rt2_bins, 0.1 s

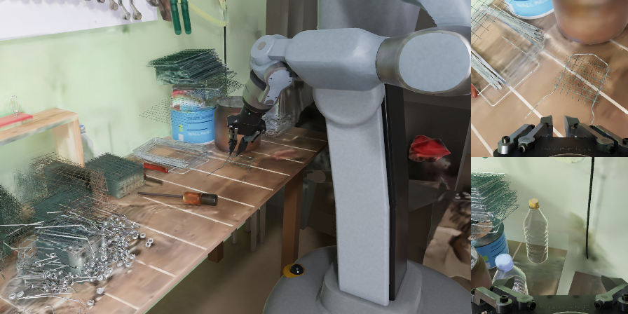R 292 -336 267, 76 21 -61, 26 -97 -1, 103. L 262 127 67, 46 -23 -86, -71 -67 -21, 16. Camera -258 987 484, 47 -79 -39, -86 -52 0

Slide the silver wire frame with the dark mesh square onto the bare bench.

0 128 128 128 128 128 128 0 126 125 126 134 133 116 221
